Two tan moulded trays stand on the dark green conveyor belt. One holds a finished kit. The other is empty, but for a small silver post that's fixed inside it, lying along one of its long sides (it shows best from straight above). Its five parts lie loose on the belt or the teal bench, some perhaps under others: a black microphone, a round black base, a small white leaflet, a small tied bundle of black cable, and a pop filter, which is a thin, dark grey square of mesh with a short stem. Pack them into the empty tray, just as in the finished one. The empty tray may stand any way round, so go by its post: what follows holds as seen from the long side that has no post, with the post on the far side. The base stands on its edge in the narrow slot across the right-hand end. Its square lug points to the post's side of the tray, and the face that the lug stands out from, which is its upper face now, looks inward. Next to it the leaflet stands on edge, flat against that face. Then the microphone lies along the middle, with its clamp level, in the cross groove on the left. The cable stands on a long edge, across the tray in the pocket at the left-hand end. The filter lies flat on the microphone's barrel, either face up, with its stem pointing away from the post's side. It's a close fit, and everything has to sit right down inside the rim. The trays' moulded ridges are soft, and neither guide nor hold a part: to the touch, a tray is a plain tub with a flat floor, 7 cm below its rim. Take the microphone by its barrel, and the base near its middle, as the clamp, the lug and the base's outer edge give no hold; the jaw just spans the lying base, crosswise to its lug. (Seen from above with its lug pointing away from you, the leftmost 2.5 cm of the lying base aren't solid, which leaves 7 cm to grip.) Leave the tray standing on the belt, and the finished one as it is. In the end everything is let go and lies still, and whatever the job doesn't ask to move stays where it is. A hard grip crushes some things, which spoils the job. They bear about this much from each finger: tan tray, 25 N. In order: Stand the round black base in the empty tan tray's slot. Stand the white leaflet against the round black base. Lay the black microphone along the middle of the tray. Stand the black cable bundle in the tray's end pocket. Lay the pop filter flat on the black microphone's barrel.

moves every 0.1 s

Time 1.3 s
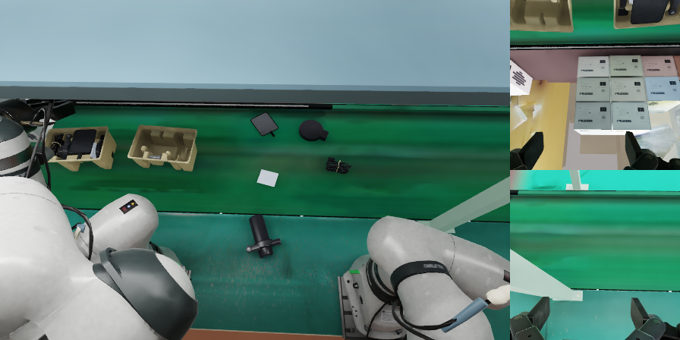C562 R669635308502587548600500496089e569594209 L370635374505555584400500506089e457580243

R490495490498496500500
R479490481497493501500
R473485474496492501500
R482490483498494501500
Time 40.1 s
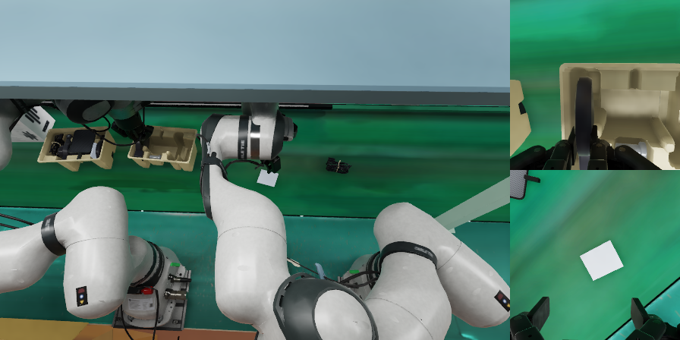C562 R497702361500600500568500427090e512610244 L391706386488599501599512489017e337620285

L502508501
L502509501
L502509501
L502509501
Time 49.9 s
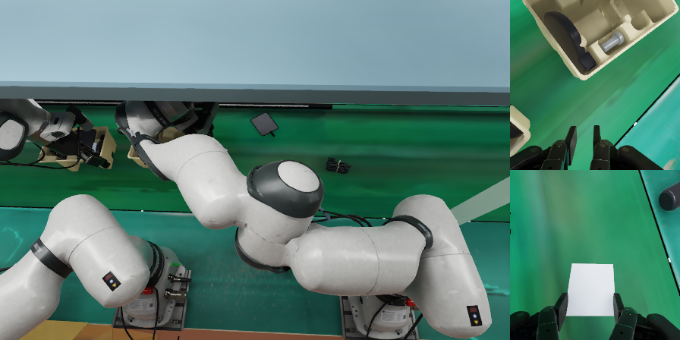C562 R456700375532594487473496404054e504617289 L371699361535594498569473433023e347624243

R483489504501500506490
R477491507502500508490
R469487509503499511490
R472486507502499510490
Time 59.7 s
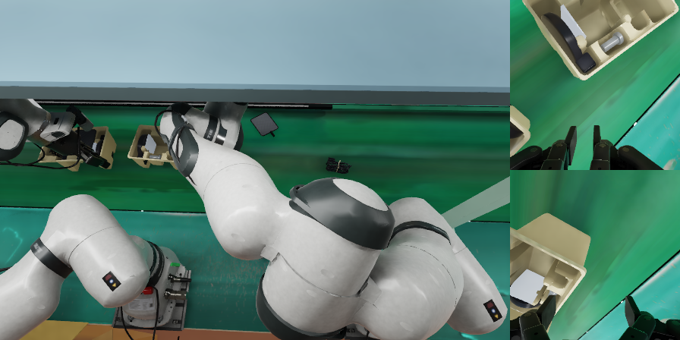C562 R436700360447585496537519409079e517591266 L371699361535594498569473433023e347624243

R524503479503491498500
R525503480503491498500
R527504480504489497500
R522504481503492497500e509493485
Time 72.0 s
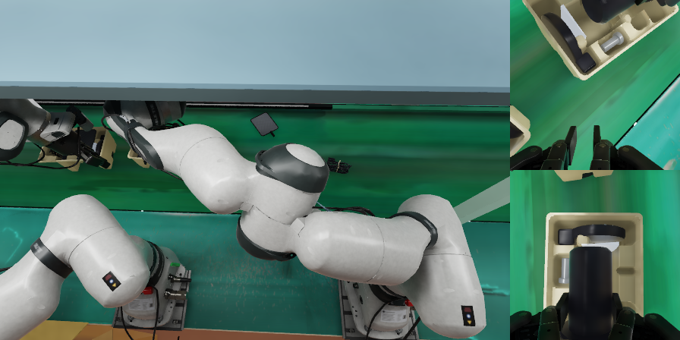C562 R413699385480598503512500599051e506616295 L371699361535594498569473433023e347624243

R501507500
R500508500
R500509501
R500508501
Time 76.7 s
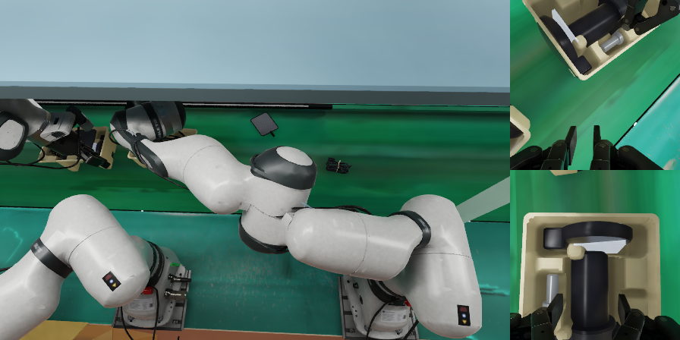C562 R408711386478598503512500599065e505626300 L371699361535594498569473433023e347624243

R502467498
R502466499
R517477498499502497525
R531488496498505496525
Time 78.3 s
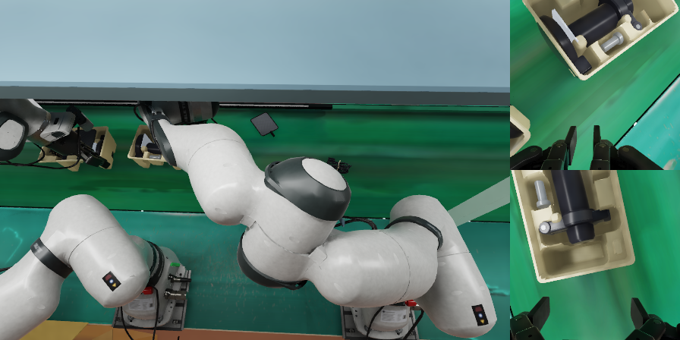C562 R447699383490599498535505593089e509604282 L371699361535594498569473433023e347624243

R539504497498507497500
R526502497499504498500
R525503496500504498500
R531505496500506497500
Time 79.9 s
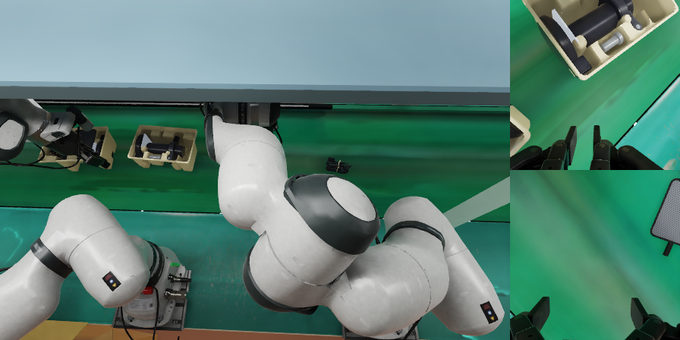C562 R498705379501600494567504574089e512597272 L371699361535594498569473433023e347624243

R529503496500507498500
R527503496500505498500
R526503497500505498500
R527502496500507498500
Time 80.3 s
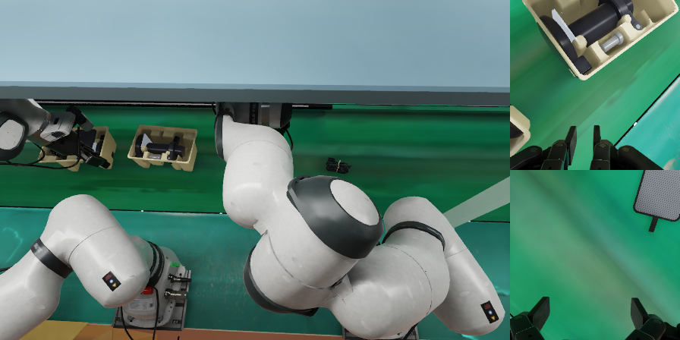C562 R509707378503600493573503568089e513596271 L371699361535594498569473433023e347624243

R524502496500505498500
R522502497500505499500
R523502496500507498500
R537504495500509498500
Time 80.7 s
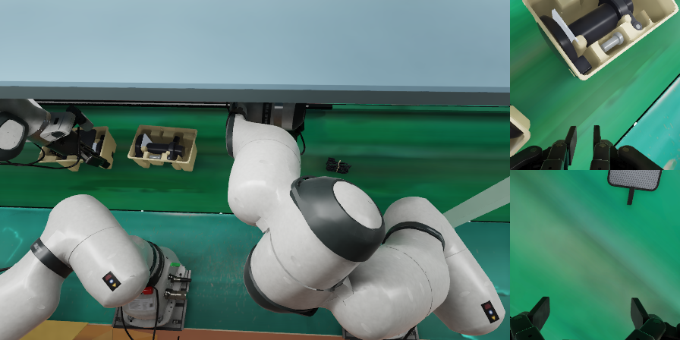C562 R520708377505600492580501560089e513596271 L371699361535594498569473433023e347624243

R537504495501510498500
R534503495501511498500
R524502496501507499500
R524501496501507499500
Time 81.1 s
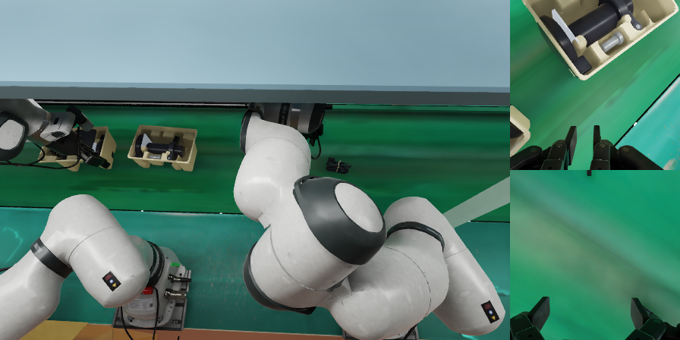C562 R533709375505600492587499549089e513596271 L371699361535594498569473433023e347624243

R529501495501511499500
R534502493501512499500
R532502494502512500500
R532501494502514499500
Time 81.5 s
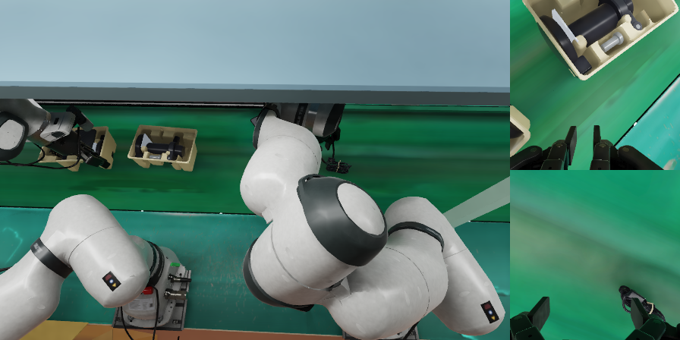C562 R546709373505600493595498531089e513596272 L371699361535594498569473433023e347624243

R526501495502510499500
R525500495502512500500
R525500495503515501500
R522500495502510501500
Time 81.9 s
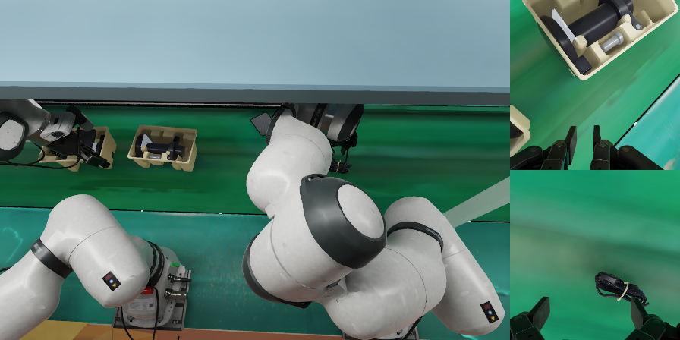C562 R557710371503600495599497513089e513596272 L371699361535594498569473433023e347624243

R516500497502509501500
R513499497502510500500
R518500496502510500500
R512500497502507500500
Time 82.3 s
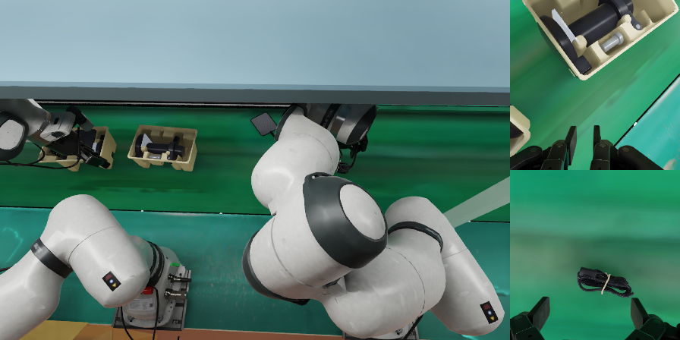C562 R563710370502600497600498499089e513596273 L371699361535594498569473433023e347624243

R508500499502506501500
R508499498502506501500
R509499498501506500500
R507500499501505500500
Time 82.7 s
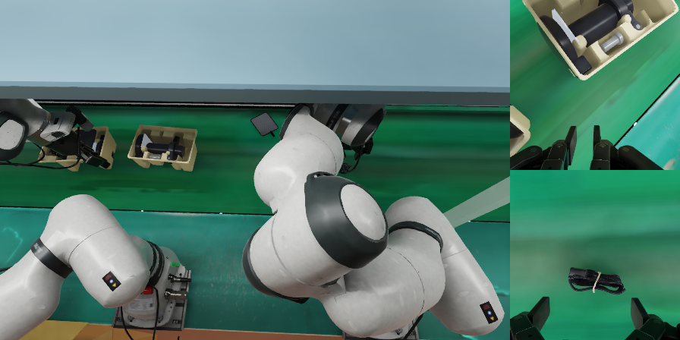C562 R566709369500600499600499490089e513596273 L371699361535594498569473433023e347624243

R507500499501505500500
R508500498502506500500
R506500498501504500500
R502500499
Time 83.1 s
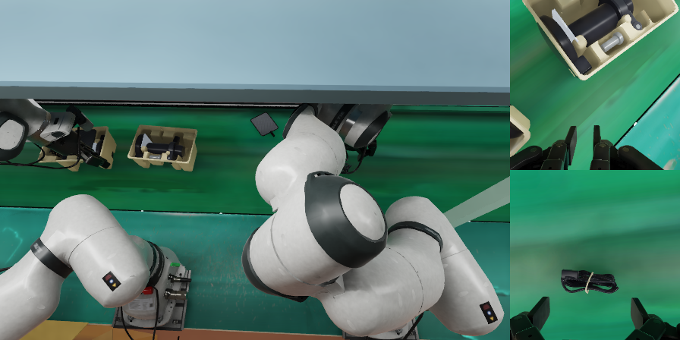C562 R568710369500600500599500484089e513596274 L371699361535594498569473433023e347624243

hold
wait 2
R499513501
R497523501
R498526502
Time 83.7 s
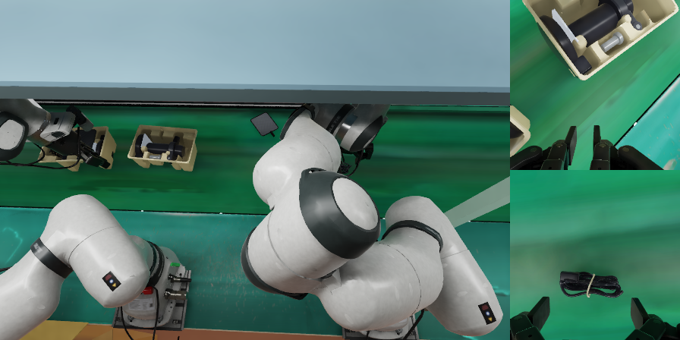C562 R567715368500600500599500484089e512597276 L371699361535594498569473433023e347624243

R500519503
R500514502
R500513501
R500511501
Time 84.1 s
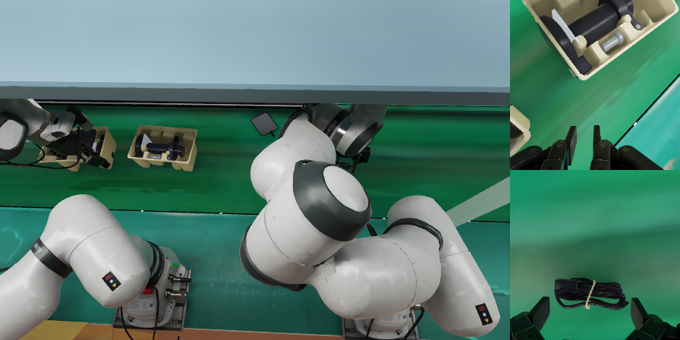C562 R567721369500600500599500484089e511599279 L371699361535594498569473433023e347624243

R501509502
R501508501
R501507501
R500506501
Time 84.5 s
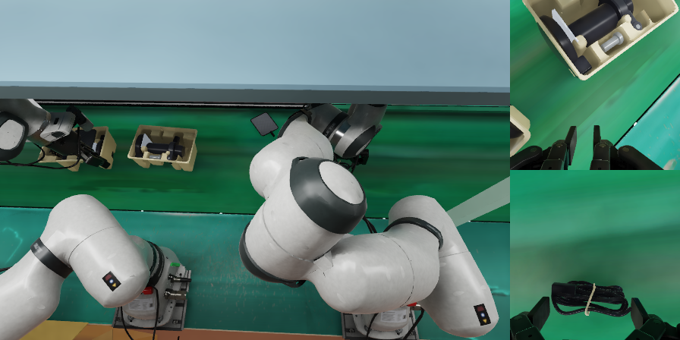C562 R567724369500600500599500484089e510600281 L371699361535594498569473433023e347624243

R501506501
R501505502501500500460
R501503502501500500460
R501501501500500500460
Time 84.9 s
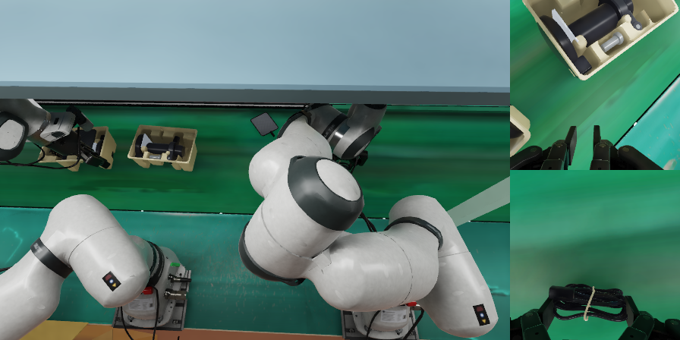C562 R567725369500600501599500484075e510601282 L371699361535594498569473433023e347624243

R500501500500500500460
R500501499500500500460
R500501499500500500460
R500501499500500500460
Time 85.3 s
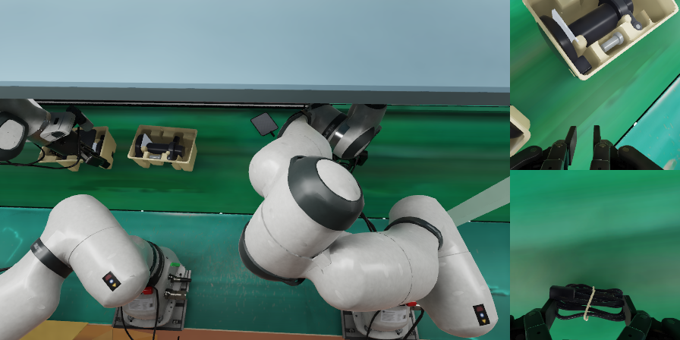C562 R567725369500600501599500484074e510600281 L371699361535594498569473433023e347624243

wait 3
R483486501500496500490
R466471503500492500490
R456468503500491501490
R464478500500493501490
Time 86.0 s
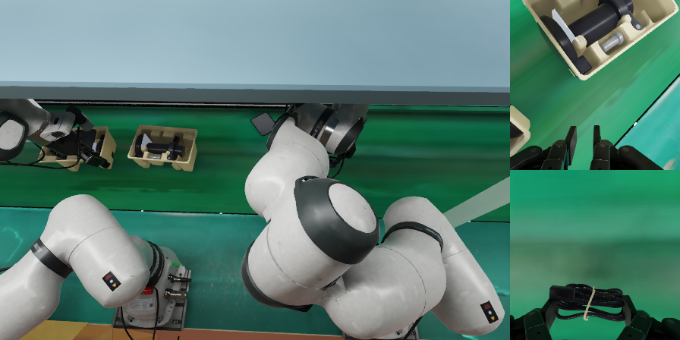C562 R554716370499600501600501495074e512597271 L371699361535594498569473433023e347624243

R473487502500494500490
R481489505500496500490
R477489503500496500490
R474490502500494500490
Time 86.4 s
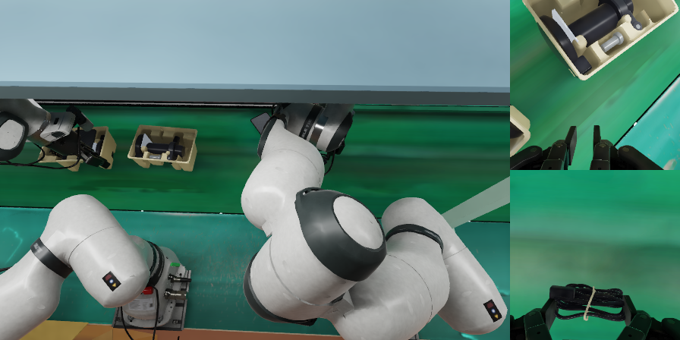C562 R544713371499600501600501503074e513597267 L371699361535594498569473433023e347624243

R465486504501492501490
R477490502501495500490
R480491501500496500490
R475491503500494500490
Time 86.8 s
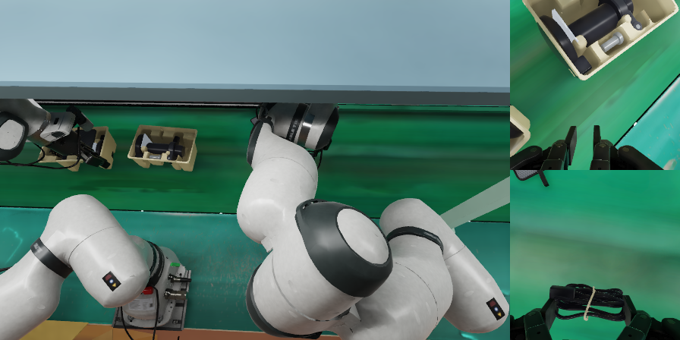C562 R533709372499600501599501512074e513596263 L371699361535594498569473433023e347624243

R464488505501492501490
R466489503501492500490
R469490503500492500490
R471490504500493500490
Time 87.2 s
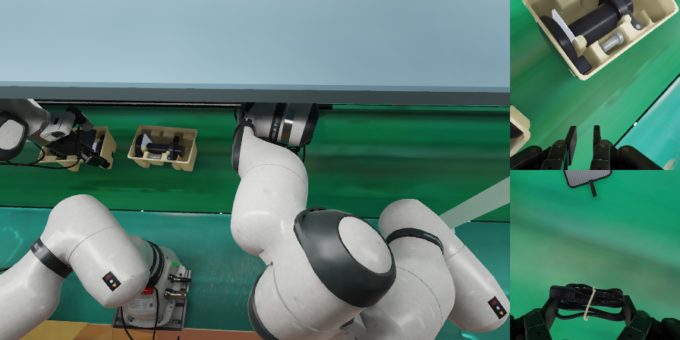C562 R518706374498600502597502524074e514596260 L371699361535594498569473433023e347624243

R471491504500494500490
R470491503500493500490
R473492503501494500490
R473492504501494500490
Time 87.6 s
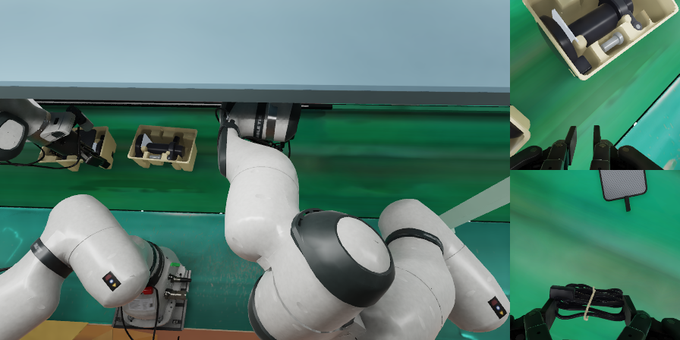C562 R506703375497600502594502534074e514597260 L371699361535594498569473433023e347624243

R471492504501492500490
R475493504500494500490
R476493504500494500490
R475493505500492500490
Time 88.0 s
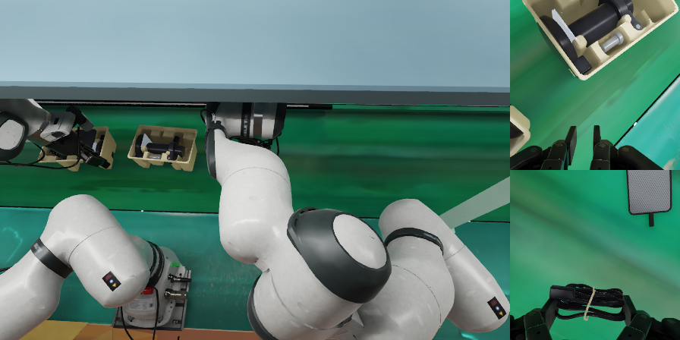C562 R495701376497600502590502544074e513597261 L371699361535594498569473433023e347624243

R477493504500494500490
R479494503500495500490
R477494505501493500490
R465492505501491500490
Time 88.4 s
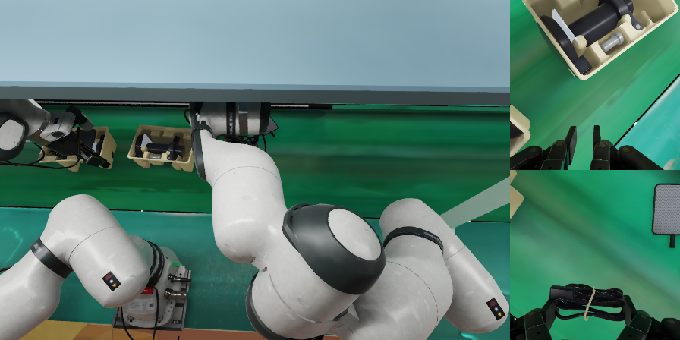C562 R484698377496600503585502553074e512598263 L371699361535594498569473433023e347624243

R467493504500491500490
R473494506500492500490
R473493506500491500490
R469493505501490500490
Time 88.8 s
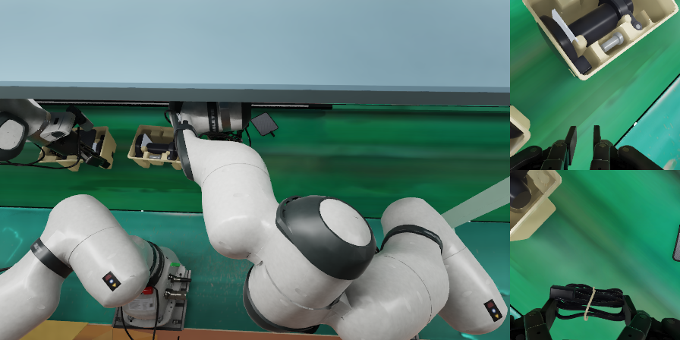C562 R471697378495600502576502565073e511599266 L371699361535594498569473433023e347624243

R466494505501489500490
R468494506501489499490
R468495506500487499490
R467495506500486499490
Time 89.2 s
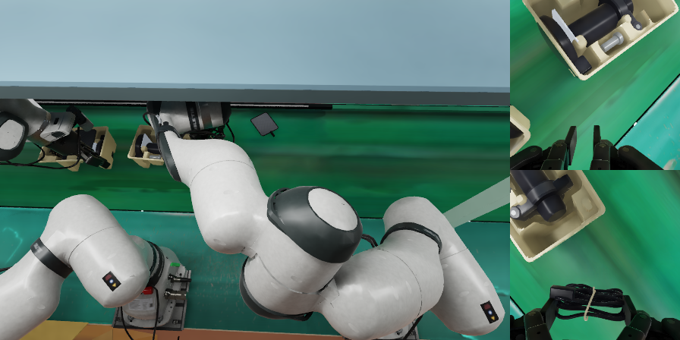C562 R457695379495600502563501578073e509602271 L371699361535594498569473433023e347624243

R474496505500490500490
R474497506500488499490
R471497505500484499490
R478497505501489499490
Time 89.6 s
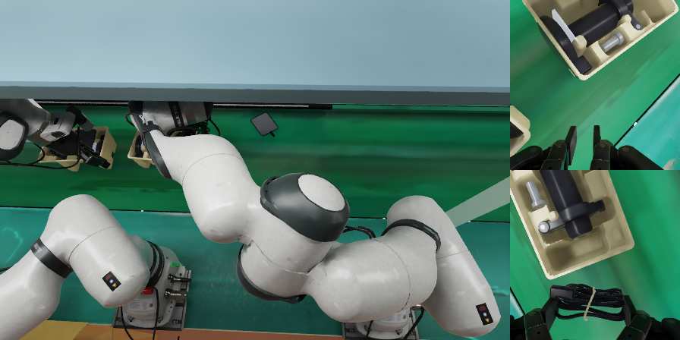C562 R445695380496600501547501588073e507605277 L371699361535594498569473433023e347624243

R482499505501490499490
R483499503500487499490
R480499503500488499490
R486499506500491498490
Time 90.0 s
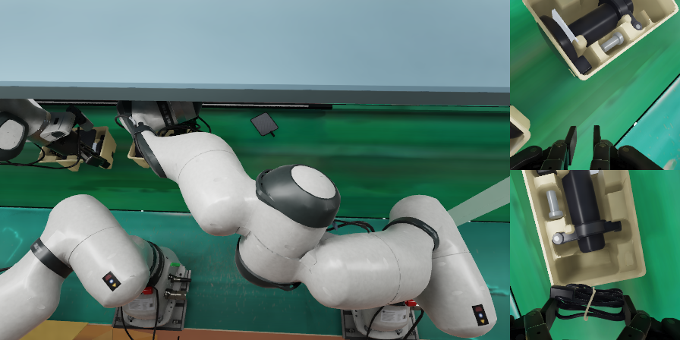C562 R438696381497600500532501595073e506609282 L371699361535594498569473433023e347624243

R489499505500491499490
R492498502501494499490
R494499503501495499490
R494499502501494499490
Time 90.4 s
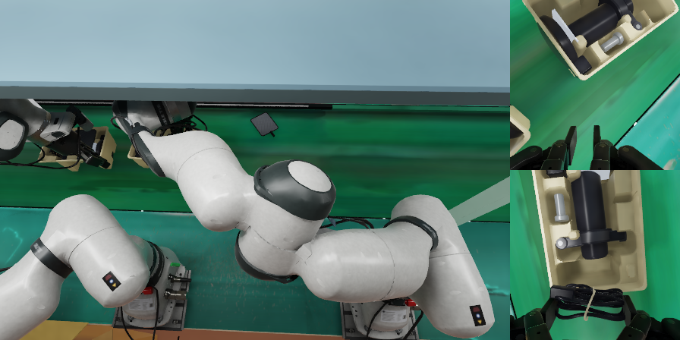C562 R435697381498600500522500598073e506611285 L371699361535594498569473433023e347624243

R492498502500494499490
R494499503500494499490
R494498504500494499490
R493499503501494499490
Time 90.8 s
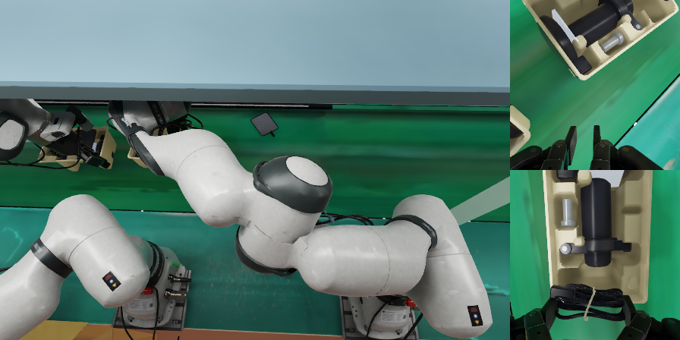C562 R432697381499600500513500599073e505613288 L371699361535594498569473433023e347624243

R495498502501496499490
R498497502
R500497502
R501497502
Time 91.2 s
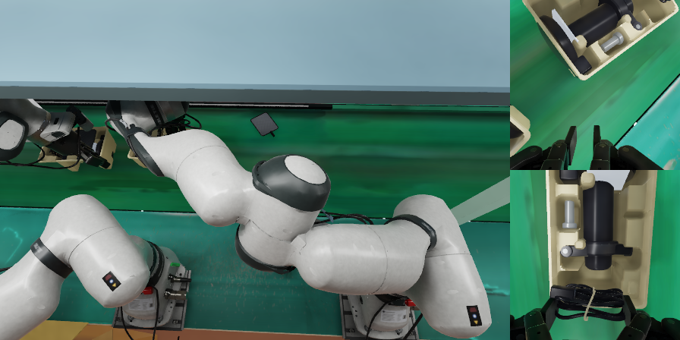C562 R431698382500600500511500599073e505614289 L371699361535594498569473433023e347624243

R500497501
R500497501
R500498501
hold
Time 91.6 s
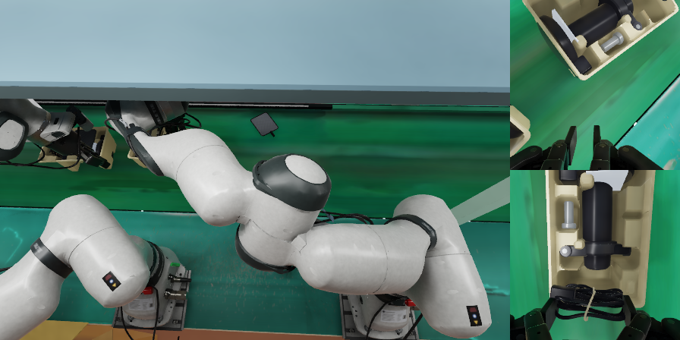C562 R431697382500600500511500599073e505614289 L371699361535594498569473433023e347624243

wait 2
R500501500
R501503499
R501506500
R500508500
R499505500
R501504500
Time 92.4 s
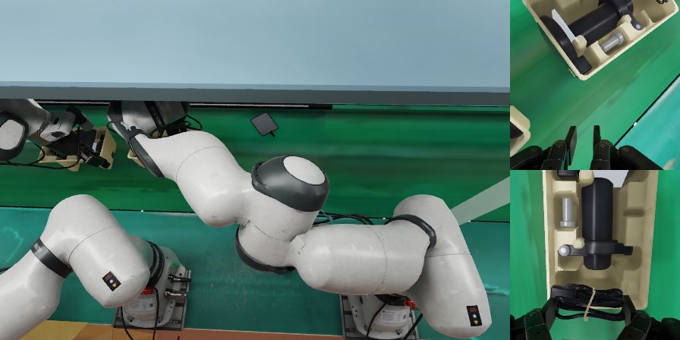C562 R431699382501600500511500599073e505614289 L371699361535594498569473433023e347624243

R504504500
R505506499
R505505498
R503503498
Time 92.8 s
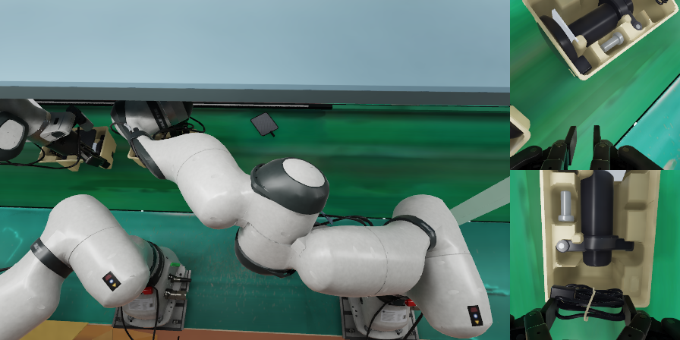C562 R433701382501600500511500599073e505614288 L371699361535594498569473433023e347624243

R502504499
R500506500
R500509500
R500510500
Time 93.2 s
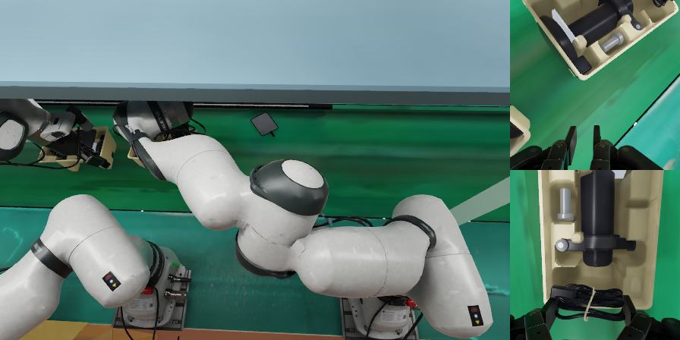C562 R434703381501600500511500599073e505615287 L371699361535594498569473433023e347624243

R499509501
R499508501
R499508501
R499508501
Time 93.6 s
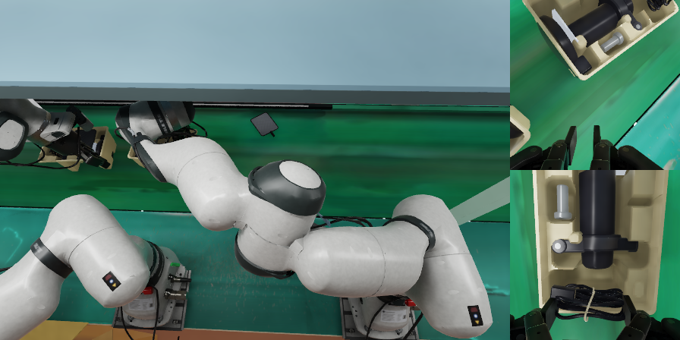C562 R434706381501600500511500599073e504616287 L371699361535594498569473433023e347624243

R499508500
R499507500
R499507501
R499507501
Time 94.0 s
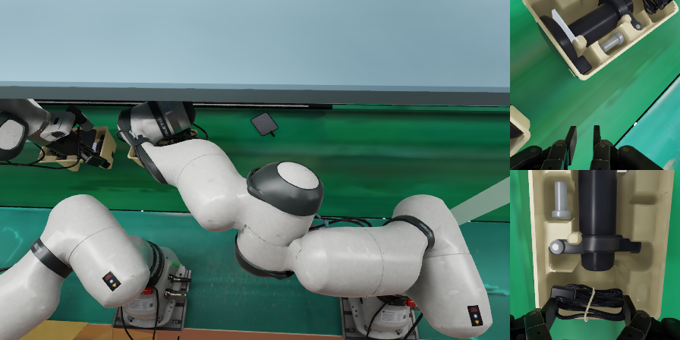C562 R434709381501600500511500599073e504617287 L371699361535594498569473433023e347624243

R499508501
R498509500
R498509500
R498508501
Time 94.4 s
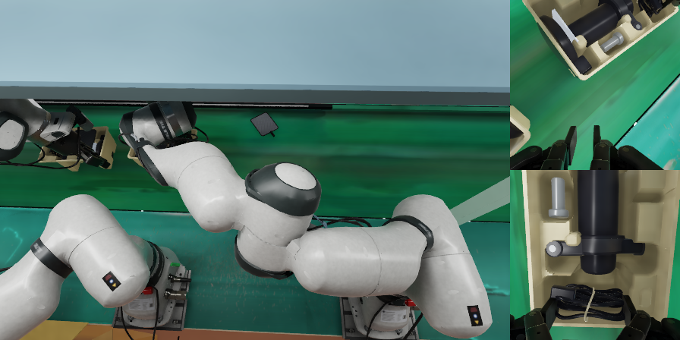C562 R433712381501600500511500599073e504619288 L371699361535594498569473433023e347624243

R499507501
R499507501
R498508501
R498507501
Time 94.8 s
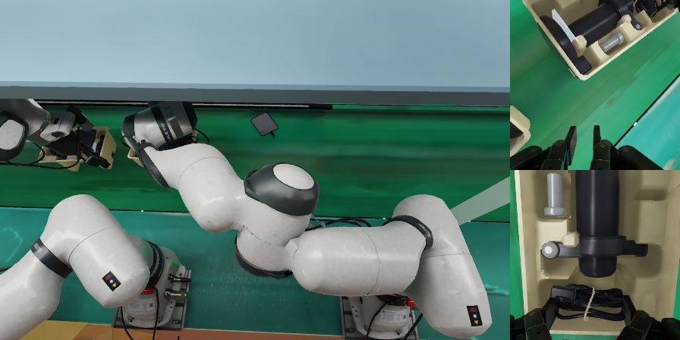C562 R433715381501600500511500599073e503620288 L371699361535594498569473433023e347624243

R498507501
R499506501
R499504501
R499502501
